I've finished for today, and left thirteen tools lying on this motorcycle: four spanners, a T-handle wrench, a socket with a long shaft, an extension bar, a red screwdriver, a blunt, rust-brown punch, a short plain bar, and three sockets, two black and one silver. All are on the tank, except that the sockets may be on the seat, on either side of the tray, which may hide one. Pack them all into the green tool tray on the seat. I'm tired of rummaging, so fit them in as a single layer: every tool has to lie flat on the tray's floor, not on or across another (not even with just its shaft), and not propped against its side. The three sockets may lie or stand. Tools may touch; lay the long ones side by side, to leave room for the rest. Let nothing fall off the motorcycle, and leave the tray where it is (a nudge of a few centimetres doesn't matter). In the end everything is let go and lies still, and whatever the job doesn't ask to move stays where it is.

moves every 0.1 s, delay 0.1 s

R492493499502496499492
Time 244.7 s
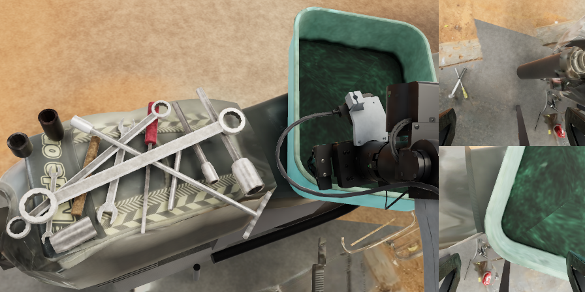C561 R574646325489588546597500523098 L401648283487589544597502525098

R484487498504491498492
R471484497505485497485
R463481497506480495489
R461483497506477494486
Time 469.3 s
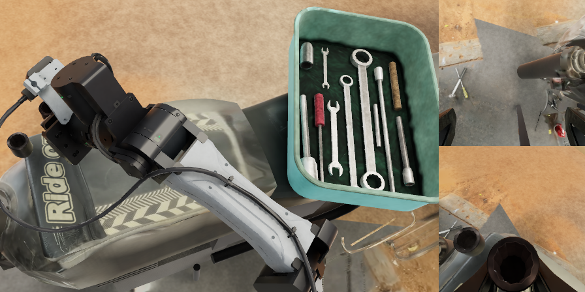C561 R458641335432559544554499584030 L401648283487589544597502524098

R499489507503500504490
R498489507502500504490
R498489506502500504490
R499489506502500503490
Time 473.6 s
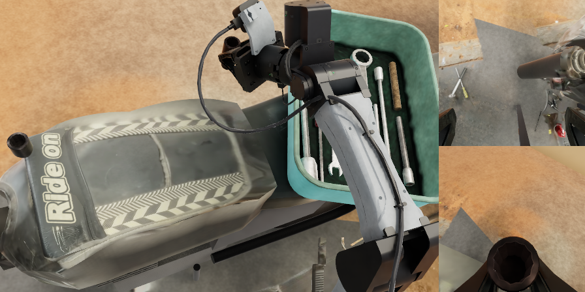C561 R530644376444556561573500568030 L401648283487589544597502524098

R532496507501501501490
R532496510501501501490
R533498514501500502490
R532501514501500502490
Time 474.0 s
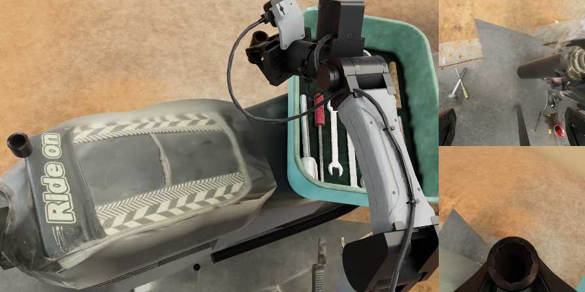C561 R542643380447556564577500564030 L401648283487589544597502524098

R533503514500501501490
R532501514500501501490
R531499514
R532499514501500502490
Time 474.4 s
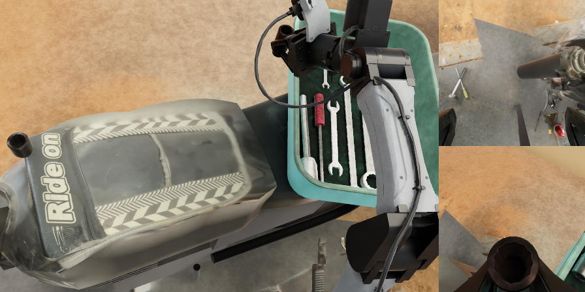C561 R555644387450556566580500560030 L401648283487589544597502524098

R533500514501500502490
R531500514501500502490
R531500514502500502490
R532500515503501502490
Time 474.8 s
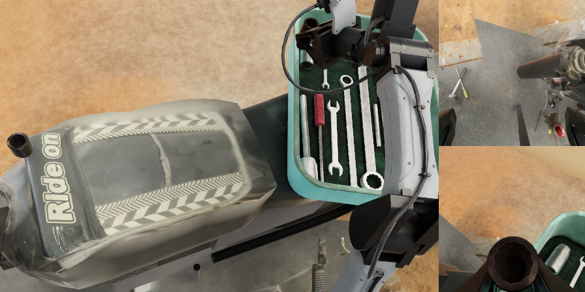C561 R568645393453556568582500557030 L401648283487589544597502524098

R531500514503501503490
R532501514504501503490
R532502514506501504490
R531501515507501504490
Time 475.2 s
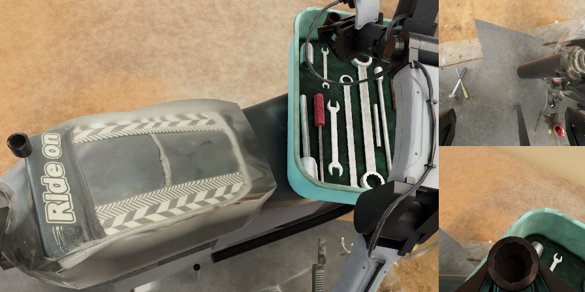C561 R581646399456553573585498553030 L401648283487589544597502524098

R531504515506501504490
R531508515504501504490
R529509515503501503490
R526516513502500502490
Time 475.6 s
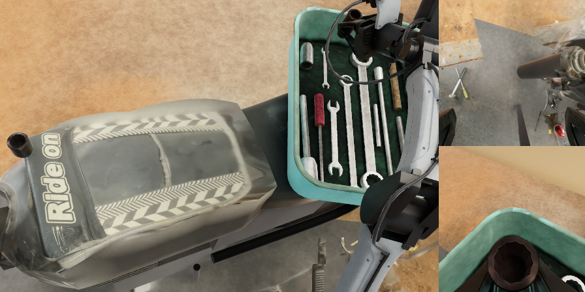C561 R593648405459548577587497548030 L401648283487589544597502524098

R522523512
R518526510501498501490
R513532508499498501490
R508538505498497501490
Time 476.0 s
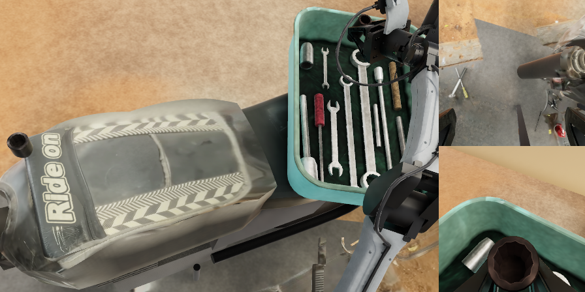C561 R602656410461547579589497546030 L401648283487589544597502524098

R504541502496496501490
R500546499493496502490
R499543499493496502490
R498538498494496502490
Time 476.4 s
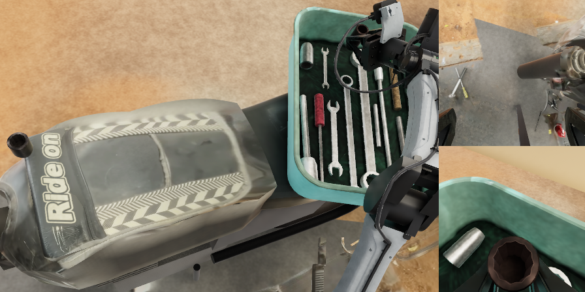C561 R605665411460550577588497547030 L401648283487589544597502524098

R498532498495496502490
R497525497496497502490
R497523497496497502490
R497522497496498502490
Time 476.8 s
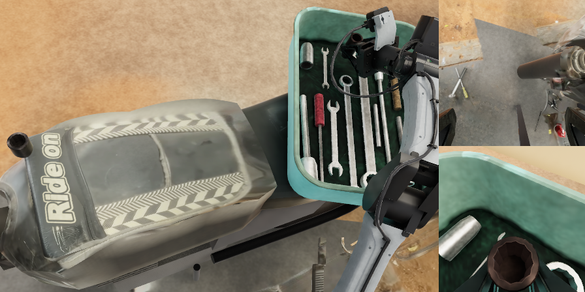C561 R605672412459553575587497549030 L401648283487589544597502524098

R497522497497498503490
R497523497496498503490
R496523496496498503490
R497521496497498502490
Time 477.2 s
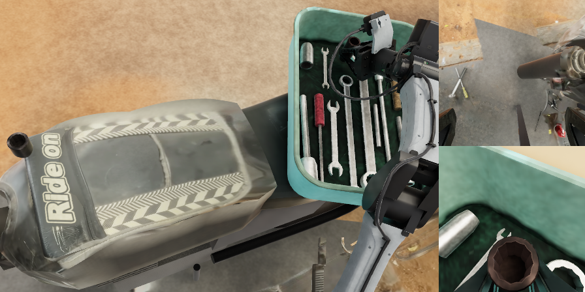C561 R605675412459553574587498550030 L401648283487589544597502524098

R497519496497498502490
R497514496497498502490
R497511497498498503490
R497510497498499503490
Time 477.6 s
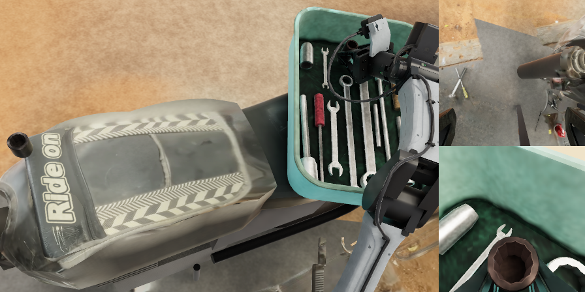C561 R605677412459554573587498550030 L401648283487589544597502524098

R497510497498499503490
R497510497498499503490
R497508497498499503490
R498505498
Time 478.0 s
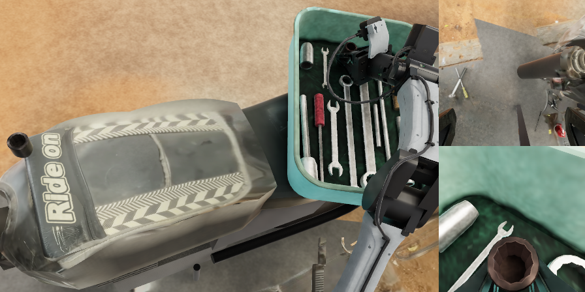C561 R605679411458555572586499550030 L401648283487589544597502524098

R498502499
R499502499
hold
hold
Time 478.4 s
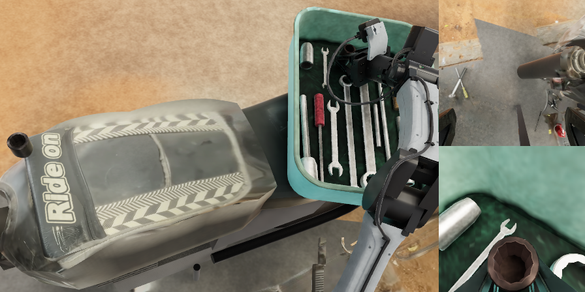C561 R604680411457555572586501551030 L401648283487589544597502524098

hold
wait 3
R500500500
R500501500
R500501500500500500524
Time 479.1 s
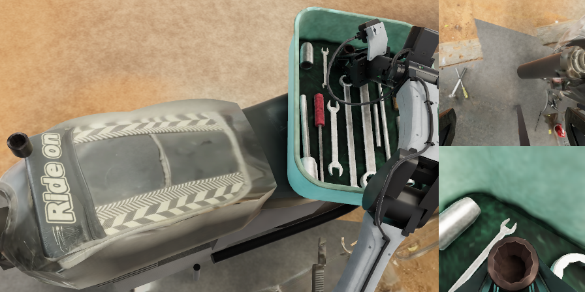C561 R604680411457555572586501551030 L401648283487589544597502524098

R500500500500500500524
R500501500500500500519
hold
R501502499
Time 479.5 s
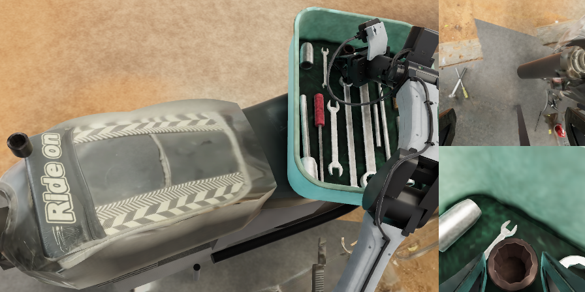C561 R604680411456554572586501552052 L401648283487589544597502524098

R501502499
R504492493
R507480488
R511461481501501499500
R514437478506500498500
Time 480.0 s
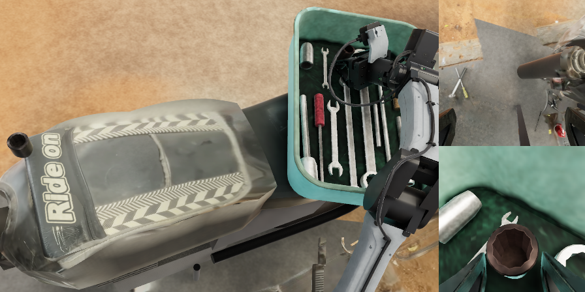C561 R605682408456557569586506550052 L401648283487589544597502524098

R514414476512499496500
R508419484515498495500
R506419482516497495500
R496426476512495496500
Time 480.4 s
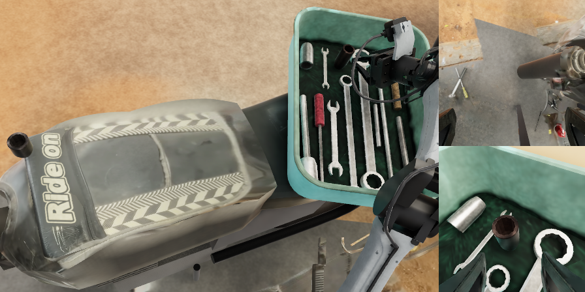C561 R611668402457555572587506548052 L401648283487589544597502524098

R491426469509495496500
R480430469509494495506
R471436471510493494506
R465446473508493495500
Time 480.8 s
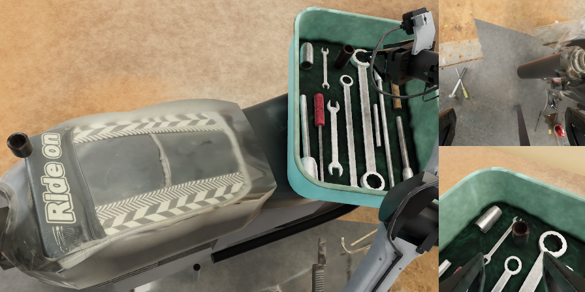C561 R610653394455552572586505550056 L401648283487589544597502524098

R460465473503493496500
R453480477499491497500
R450487479497491497500
R451488480499492496500
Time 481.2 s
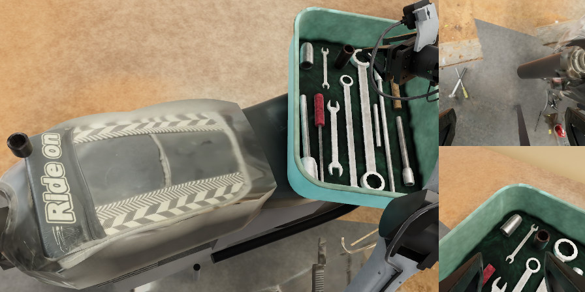C561 R600643386451552570583504555058 L401648283487589544597502524098

R453488480501493495500
R454487480502494495500
R454487481503495496500
R454489481502496497500
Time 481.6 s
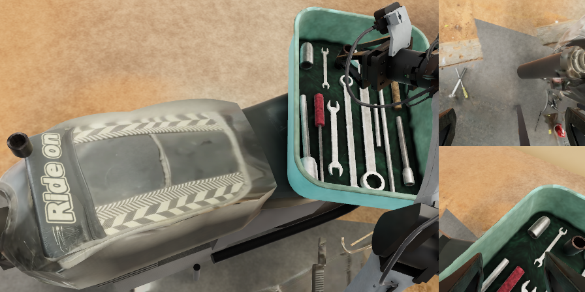C561 R586642380447554565579504561058 L401648283487589544597502524098

R455491481501496498500
R456492481501496498500
R456492481501497498500
R457492481501497498500
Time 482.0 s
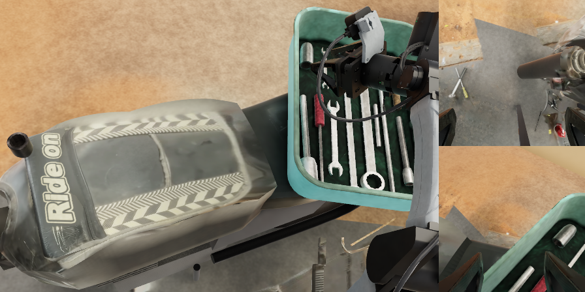C561 R572642374443554562575503566058 L401648283487589544597502524098

R457492481501497498500
R458492481502497498500
R458493481501497498500
R458493481501497499500
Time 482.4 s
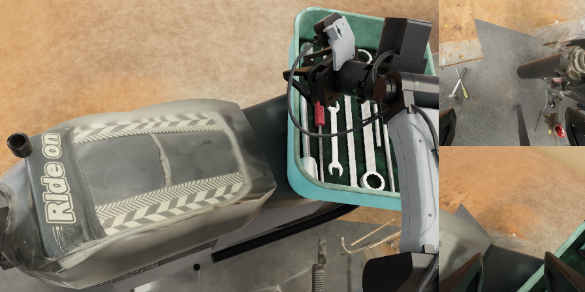C561 R557641368440555559571502570058 L401648283487589544597502524098

R458493481501498499500
R459494481501498499500
R460494481501498499500
R460494482502498499500
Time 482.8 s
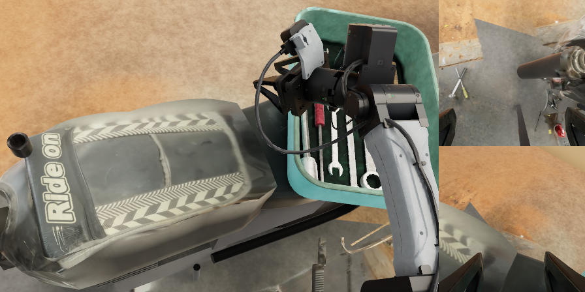C561 R543641362437555555567502574058 L401648283487589544597502524098

R461494482502498499500
R461494481501498498500
R461494481501499498500
R461494482502499499500
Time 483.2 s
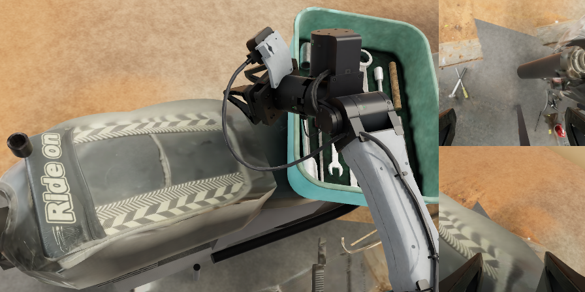C561 R530641356434555551563502578058 L401648283487589544597502524098

R462493482502499499500
R463494482502499499500
R463493483502499499500
R462493483502499499500
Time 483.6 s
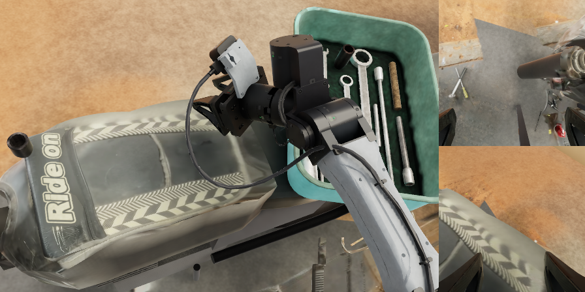C561 R516641350432556548559502581058 L401648283487589544597502524098

R462494484502499500500
R461493486503499500500
R460495487502500500500
R459496488501500499500
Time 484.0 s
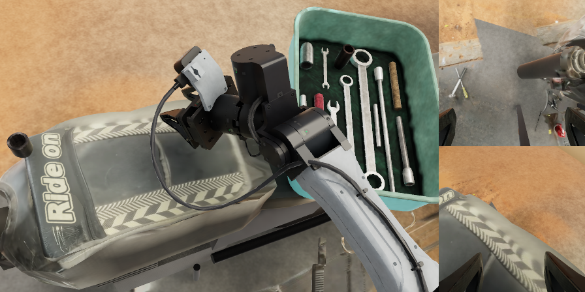C561 R503641343430555545555501584058 L401648283487589544597502524098

R459495491502500499500
R459492491503500500500
R458490490503500500500
R458490490503500501500
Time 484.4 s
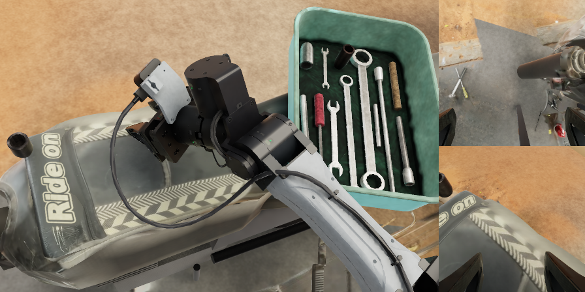C561 R490642337429556542551502586058 L401648283487589544597502524098

R458491489503500501500
R458492489
R457491489503500501500
R457491488
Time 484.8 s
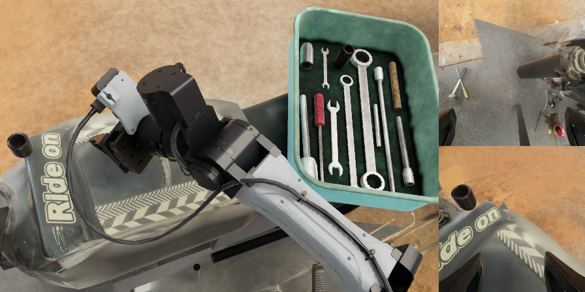C561 R476642331427556539548502588058 L401648283487589544597502524098

R460492489503501500500
R465493490
R472494492502501500500
R478494495
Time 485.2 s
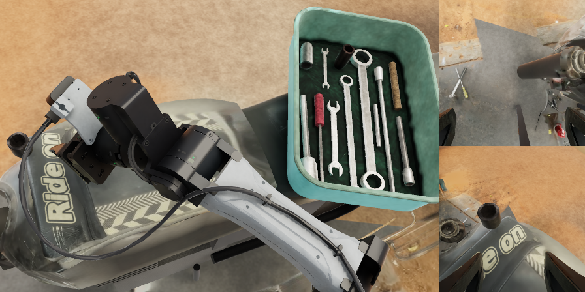C561 R464641326426556538546501589058 L401648283487589544597502524098

R481494495
R482495494
R484495494
R486496495
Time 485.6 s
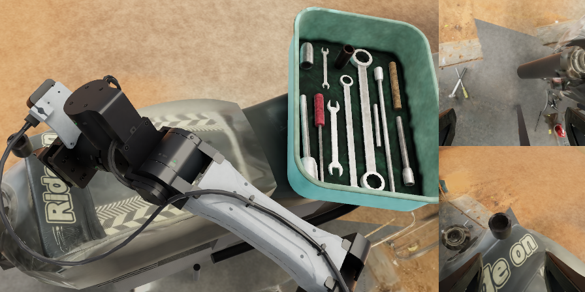C561 R458641325426555538546501589058 L401648283487589544597502524098

R488496496
R488496496
R488496496
R489496496
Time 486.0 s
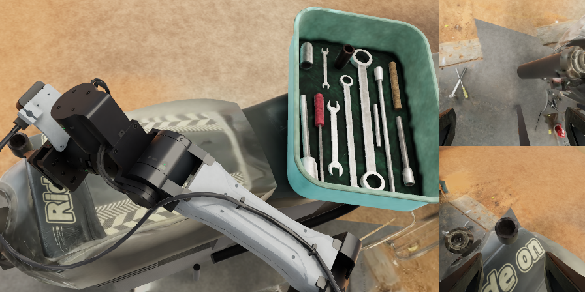C561 R456641324426555538546501589058 L401648283487589544597502524098

R491496497
R494496497
R495496498
R495496498
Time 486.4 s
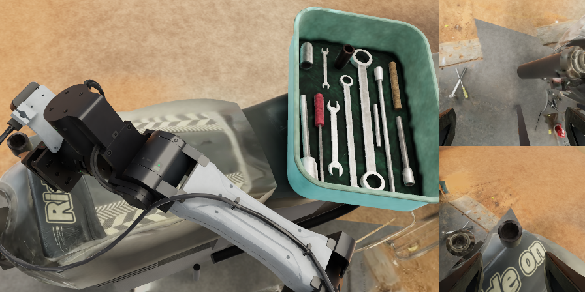C561 R454641323426555538546501589058 L401648283487589544597502524098

R495496497
R495496497
R496498498
R498499500
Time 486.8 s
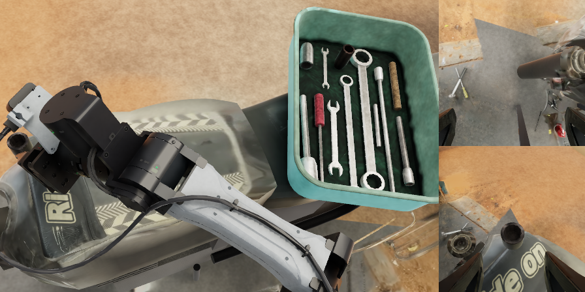C561 R453640323426555539547500588058 L401648283487589544597502524098

hold
hold
hold
hold
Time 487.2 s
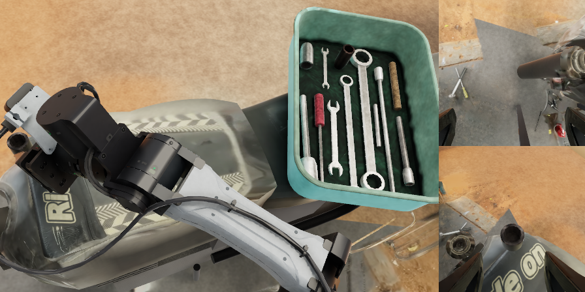C561 R453640323426555540547499588058 L401648283487589544597502524098

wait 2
R494508503
R489515506
R484521509
R484524509
R487521507
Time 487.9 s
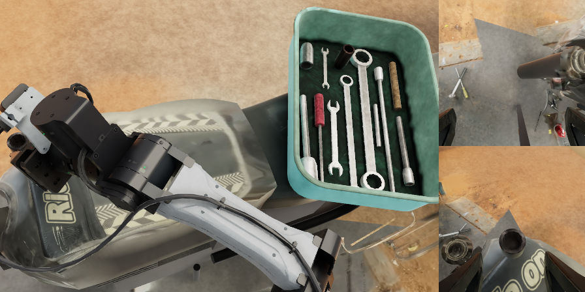C561 R450643325426554540547499588058 L401648283487589544597502524098

R490517506
R492513505
R493512504
R493512504
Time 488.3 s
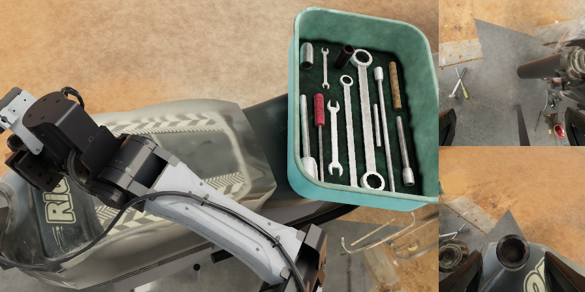C561 R447648327426555540547499588058 L401648283487589544597502524098

R495509503
R495509503
R495507503
R494507504
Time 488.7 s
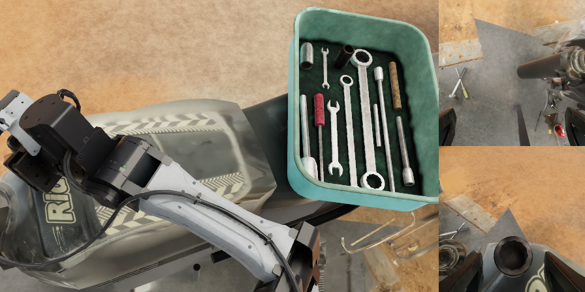C561 R445651327427555540547499588058 L401648283487589544597502524098

R495507503
R496506502
R498502502
R498500501
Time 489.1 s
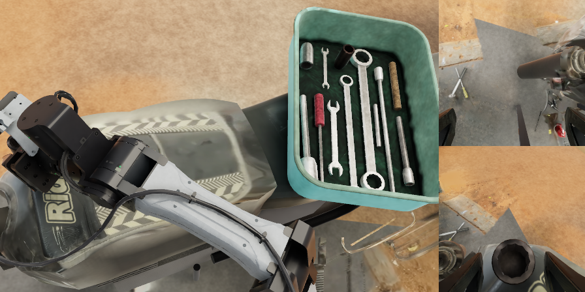C561 R444653328427556540547499588058 L401648283487589544597502524098

R498500501
hold
hold
hold
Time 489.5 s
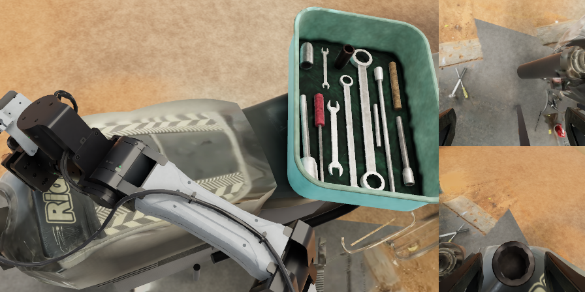C561 R444652328427555540547499588058 L401648283487589544597502524098

R500502500
R500502500
R500502500
R500503500
R500503500
R501503500
R501503500
R501503500
R501503500
R501503500
R501503500
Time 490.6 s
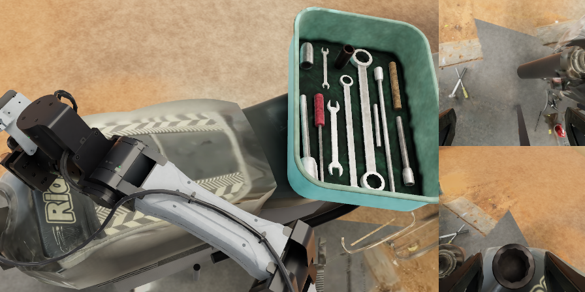C561 R443652328426554540547499588058 L401648283487589544597502524098

hold
hold
hold
hold
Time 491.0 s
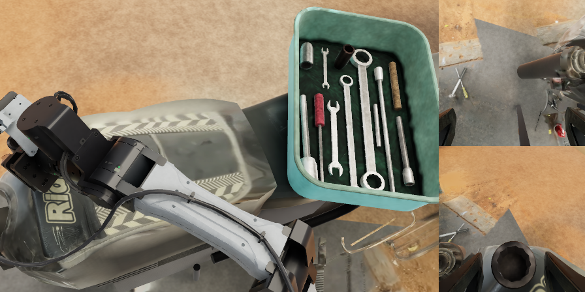C561 R444653328427555540547499588058 L401648283487589544597502524098

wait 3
R500498500500500500460
R500498500500500500460
R500498500500500500464
R500498500500500500470
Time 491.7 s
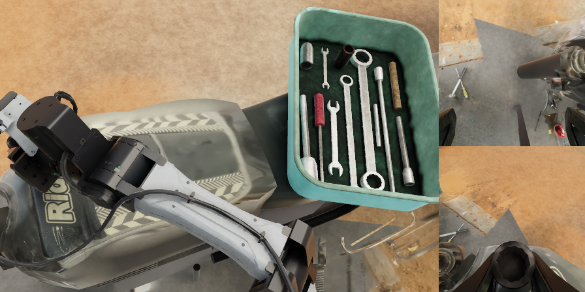C561 R444653328427555540548499588031 L401648283487589544597502524098

R500498500500500500470
R500498500500500500470
R500491500
R500485501
R504474501
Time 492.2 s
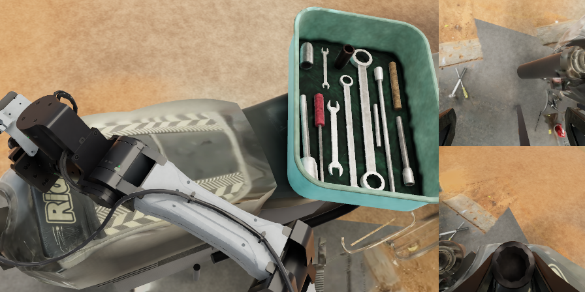C561 R444653328428557539547499588031 L401648283487589544597502524098

R508463501502499503490
R507463501503499505490
R502470501503499506490
R501483501502499503490
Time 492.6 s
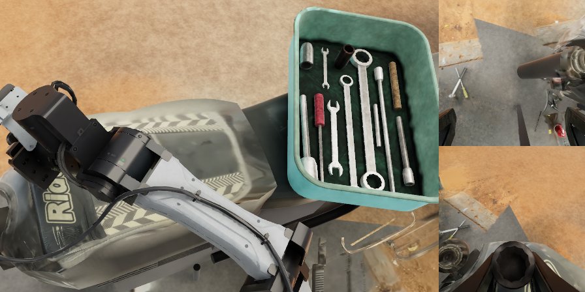C561 R445648327428558539547500588031 L401648283487589544597502524098

R502485502502499503490
R500486502503500503490
R500488502502500503490
R501488503502500503490
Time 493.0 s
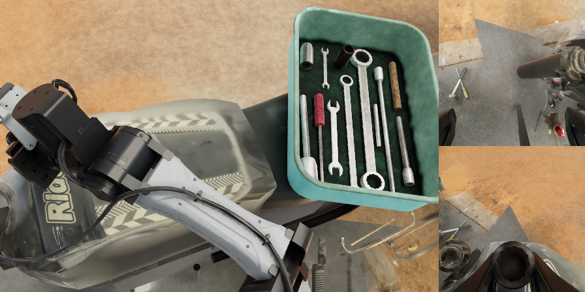C561 R446647327428558538547500588031 L401648283487589544597502524098

R501489502502500503490
R501491502
R502494501
R502495500
